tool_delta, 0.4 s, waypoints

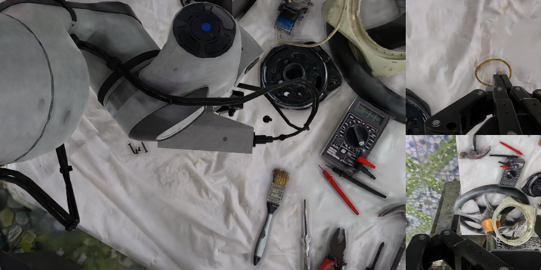R 299 500 -47, 20 90 40, -89 0 45, 88. L 2 850 218, 1 100 -1, -100 1 7, 4. Camera 886, 0 98 20, 100 0 0

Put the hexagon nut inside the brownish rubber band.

R500500500 L495495513499499497496
